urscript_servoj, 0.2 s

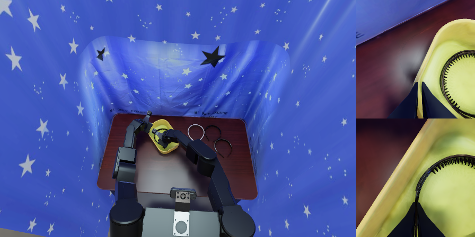R joints -65 -12 88 -25 -64 29 42, 555 158 27, 14 44 -89, 94 -35 -3, 2. L joints 50 -16 -14 40 22 -32 -54, 662 244 63, 50 -29 -82, -47 -88 2, 5. Camera -105 24 1283, 57 2 -82, 7 -100 3
servoj([-1.1397, -0.2088, 1.5399, -0.4322, -1.1240, 0.5053, 0.7279]) # right
rq_move(249) # right
servoj([0.8782, -0.2861, -0.2525, 0.6955, 0.3886, -0.5551, -0.9467]) # left
rq_move(242) # left

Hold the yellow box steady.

servoj([-1.1345, -0.2082, 1.5434, -0.4308, -1.1226, 0.5006, 0.7326]) # right
rq_move(255) # right
rq_move(253) # left
